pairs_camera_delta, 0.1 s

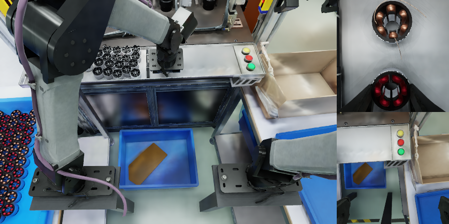R 265 -207 398, -2 3 100, 100 -1 2, 90. L -10 -151 692, -4 9 100, 100 -5 5, 34. Camera 557, 1 -48 -88

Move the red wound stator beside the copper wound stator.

R: position x=+0 y=+0 z=+0 | L: grip=+15
